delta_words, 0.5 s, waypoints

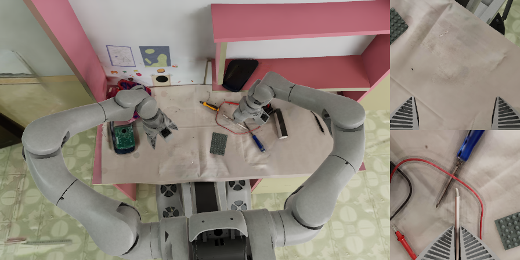R 167 1222 582, -18 97 13, -57 1 -82, 5. L -154 1148 468, 10 99 1, -76 9 -64, 119. Camera 1258, -2 92 40, 100 2 0

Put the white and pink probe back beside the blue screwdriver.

R left 1 down 8 away 1 tipaway 0 close 4 L right 0
